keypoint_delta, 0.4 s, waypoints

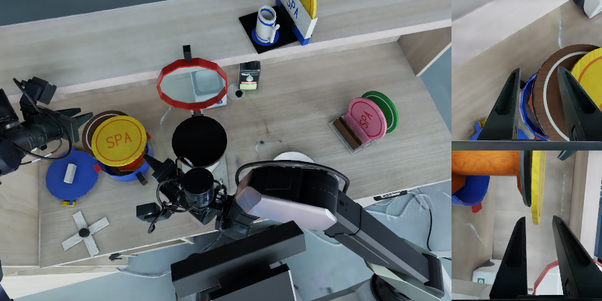R -175 624 214, -76 16 63, -10 -99 13, 22. L -333 600 323, 41 58 70, 90 -13 -41, 32. Camera 792, 0 93 36, 100 0 0

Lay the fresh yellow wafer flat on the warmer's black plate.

R461509516500504498497495497 L500500500504499498496500502
